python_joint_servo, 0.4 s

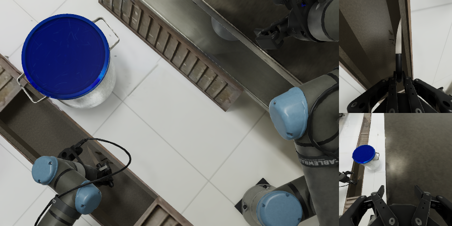R joints -109 -74 -78 -92 98 -18, 377 -433 568, 48 -2 -88, -1 -100 2, 87. L joints -78 -105 -117 -71 82 22, 420 113 40, -33 -24 -91, -8 -96 28, 18. Camera 282 -38 1436, 11 -11 -99, -69 -73 0
right.servo_j([-1.910, -1.286, -1.370, -1.606, 1.719, -0.310])
right.gripper.move(0.087)
left.servo_j([-1.360, -1.831, -2.038, -1.248, 1.424, 0.379])
left.gripper.move(0.018)

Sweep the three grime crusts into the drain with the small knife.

left.servo_j([-1.589, -1.853, -2.028, -1.105, 1.499, 0.001])
left.gripper.move(0.000)
